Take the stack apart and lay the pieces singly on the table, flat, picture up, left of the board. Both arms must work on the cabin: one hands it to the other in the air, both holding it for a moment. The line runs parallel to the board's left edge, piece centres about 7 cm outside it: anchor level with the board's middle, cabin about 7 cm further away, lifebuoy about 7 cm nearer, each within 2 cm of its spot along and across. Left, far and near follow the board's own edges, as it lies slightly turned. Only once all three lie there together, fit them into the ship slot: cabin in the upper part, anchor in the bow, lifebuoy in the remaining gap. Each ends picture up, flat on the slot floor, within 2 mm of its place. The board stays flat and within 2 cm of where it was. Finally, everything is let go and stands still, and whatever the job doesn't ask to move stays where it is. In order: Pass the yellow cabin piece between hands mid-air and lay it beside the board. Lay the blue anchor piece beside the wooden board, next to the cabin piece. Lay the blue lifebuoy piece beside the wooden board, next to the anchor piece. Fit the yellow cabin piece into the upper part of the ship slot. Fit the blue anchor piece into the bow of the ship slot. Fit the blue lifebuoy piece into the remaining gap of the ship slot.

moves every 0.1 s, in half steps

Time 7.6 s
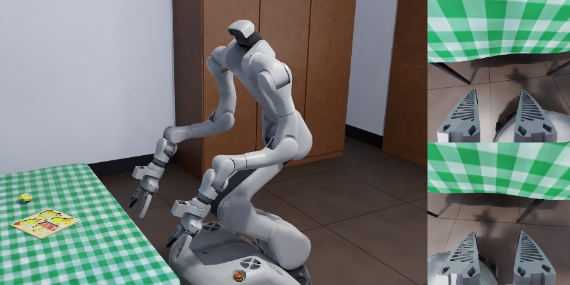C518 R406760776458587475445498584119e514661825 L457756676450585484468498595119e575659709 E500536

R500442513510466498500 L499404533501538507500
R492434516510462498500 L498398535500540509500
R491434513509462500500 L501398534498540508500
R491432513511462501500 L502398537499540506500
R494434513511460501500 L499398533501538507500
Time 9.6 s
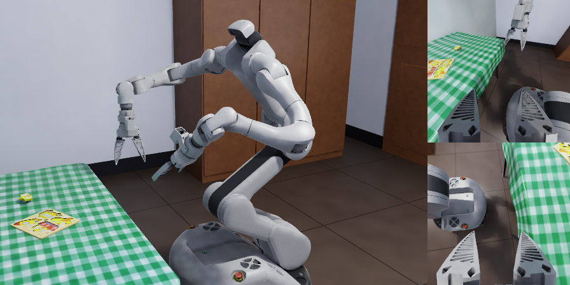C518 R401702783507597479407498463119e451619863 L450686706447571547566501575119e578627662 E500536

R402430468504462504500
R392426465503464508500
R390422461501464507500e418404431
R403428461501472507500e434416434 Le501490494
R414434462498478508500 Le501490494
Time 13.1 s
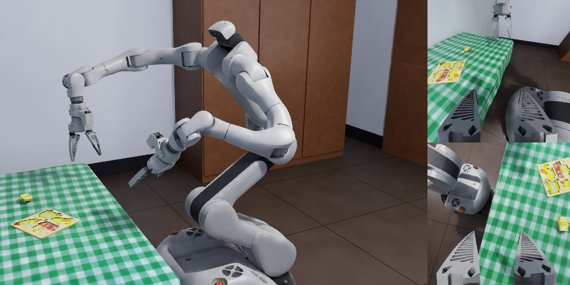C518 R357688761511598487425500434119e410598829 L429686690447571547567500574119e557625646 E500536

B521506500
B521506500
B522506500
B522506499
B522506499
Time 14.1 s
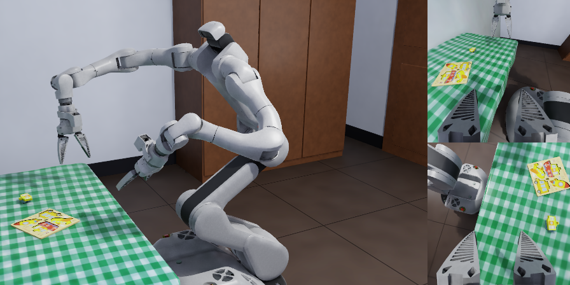C518 R347688753511598487425500434119e400598821 L419686683447571547567500574119e547625638 E500536

B521506500
B522506500
B522506500
B522506500
B522506500
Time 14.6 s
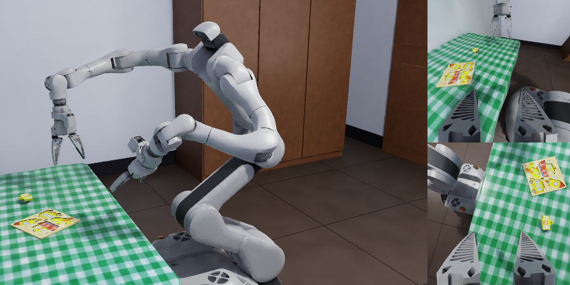C518 R343688749511598487425500434119e396598818 L415686679447571547567500574119e542625635 E500536

B521506500
B521506500
B521506500
B521506500
B521506500
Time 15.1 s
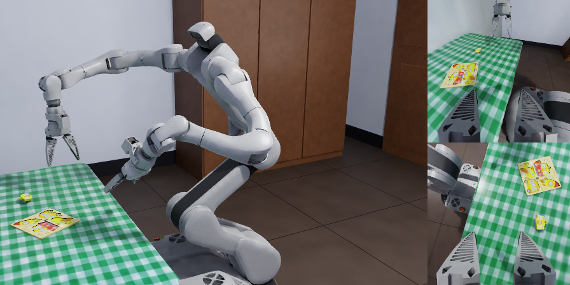C518 R337688745511598487425500434119e390598813 L409686675447571547567500574119e537625630 E500536

B522505500
B522505500
B522506500
B522506500
B521506500
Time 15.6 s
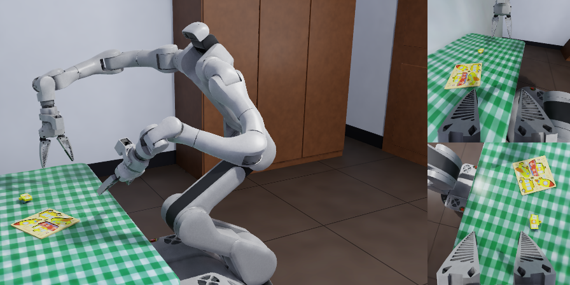C518 R332688741511598487425500434119e385598810 L404686671447571547567500574119e531625627 E500536

B521506500
B521506500
B521506500
B522506500
B522506500
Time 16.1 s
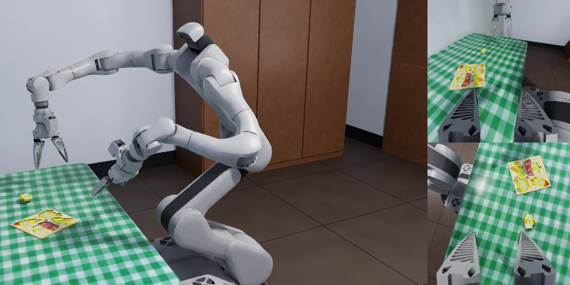C518 R327688737511598487425500434119e380598806 L399686667447571547567500574119e526625623 E500536

B522506500
B522506499
B521506499
B521506500
B521506500
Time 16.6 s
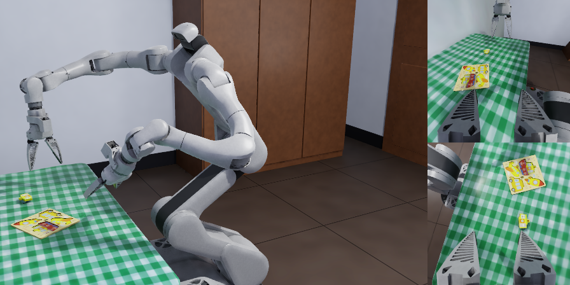C518 R322688734511598487425500434119e375598802 L394686664447571547567500574119e522625619 E500536

B521506500
B522506500
B522506500
B522506499
B522506499
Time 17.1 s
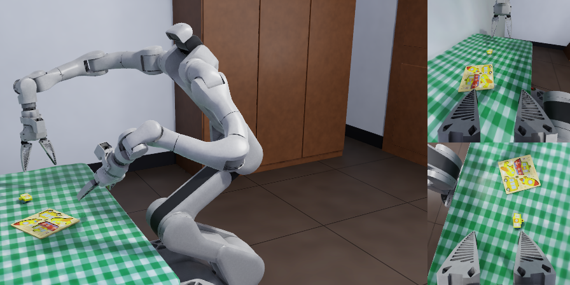C518 R317688730511598487425500434119e369598798 L389686659447571547567500574119e516625615 E500536

B521506500
B521506500
B521506500
B521506500
B521506500
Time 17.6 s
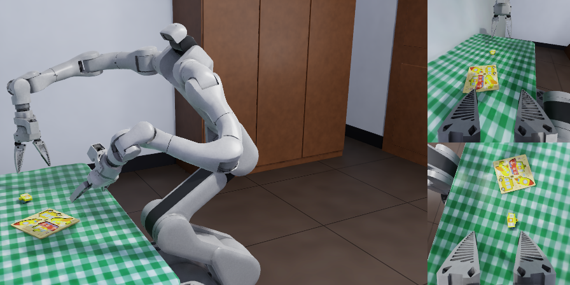C518 R312688726511598487425500434119e365598794 L384686656447571547567500574119e511625611 E500536

B522506499
B522506500
B522506500
B522506499
B521506500
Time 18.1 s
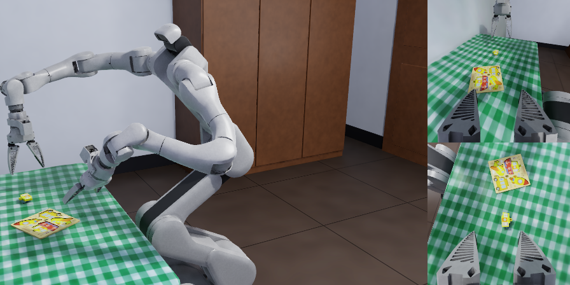C518 R306688722511598487425500434119e359598790 L378686652447571547567500574119e506625607 E500536

B521506500
B521506500
B521506500
B517505499
B512504500
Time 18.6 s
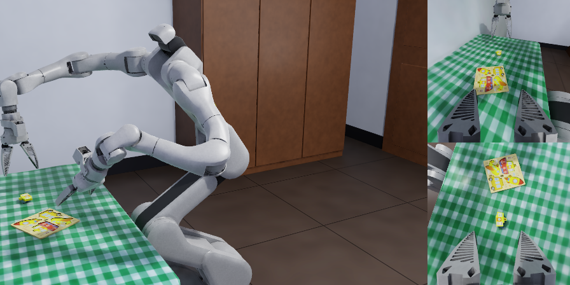C518 R302688718511598487425500434119e355598787 L374686648447571547567500574119e501625604 E500536

B507503500
hold
hold
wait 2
R501510498500500500486
R503522495500500500486
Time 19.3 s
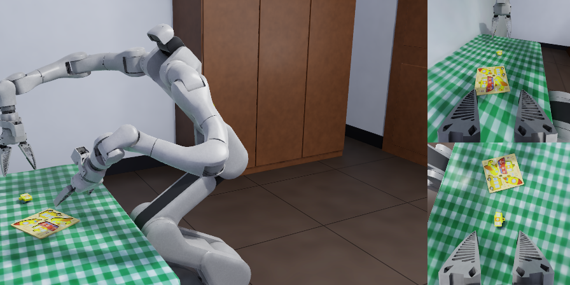C518 R301689717511598487425500434108e353598785 L373686647447571547567500574119e500625603 E500536

R505550489498496499460
R511572487498494499461e499510488
R511576492500496500465e497508487
R498554486499498502488
R498536490
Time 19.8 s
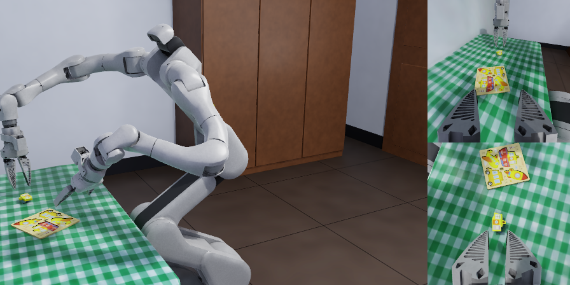C518 R301703715511598486427499432051e353601783 L373686647447571547567500574119e500625603 E500536

R505532498
R504518500
R502510501e498494499
R502506501e497492501
R494496495
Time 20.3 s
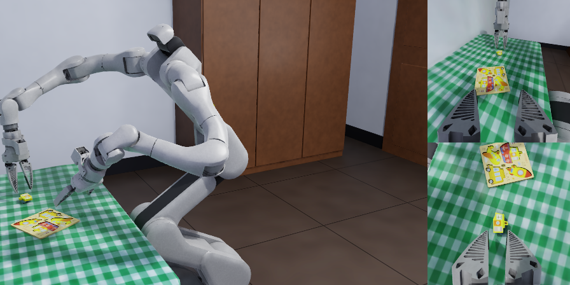C518 R303706715512598487427500432051e353601782 L373686647447571547567500574119e500625603 E500536

R497498496
hold
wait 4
R500506500
R500512500
R502520501500498500500
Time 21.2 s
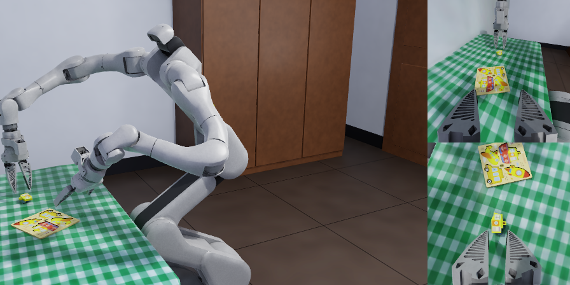C518 R302706714511598486427499432051e353601782 L373686647447571547567500574119e500625603 E500536

R505526503
R505524504e496494494
R502520505e495492493
R491500496501498503466
R495498496502498501466
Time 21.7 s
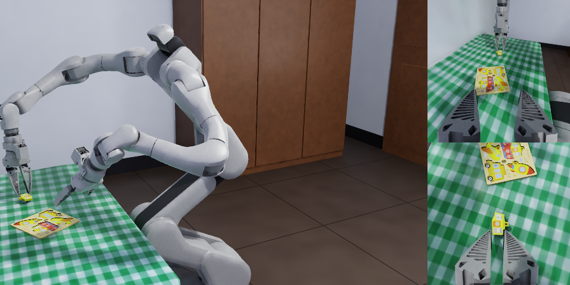C518 R302711715512598486427499431031e353601781 L373686647447571547567500574119e500625603 E500536

R500500500502500501483
R499500502500500500490
R497500505500500500490
R498502504500500500490
hold
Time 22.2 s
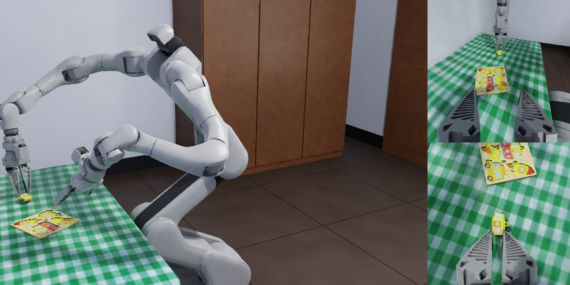C518 R302711715512598486427499431028e352601780 L373686647447571547567500574119e500625603 E500536

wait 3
R500492500
R500484500
R504460497
R506440492
R524442469
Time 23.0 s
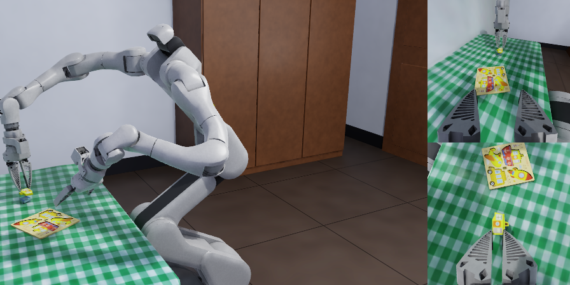C518 R305704714512598487428500431028e352597782 L373686647447571547567500574119e500625603 E500536

R543452450499498502490e493460501
R564466429500494500490e490464488
R568472415499494502490
R582482406499494502490 L495502506500500500495
R588484407499494502490 L488502510500500500495
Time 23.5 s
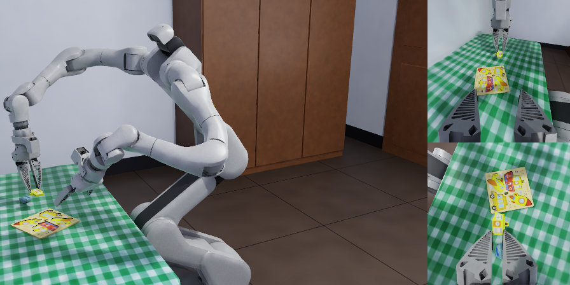C518 R323698696512599488430500428028e350592778 L372686648448571547567500574115e498626603 E500536

R586482406497494501490 L472500522502498501480
R583482409498494499490 L458500531501496503483
R572486422 L448500539499496502471
R565490432500494500490 L443498543499498502480
R553492446 L446492533498498504478
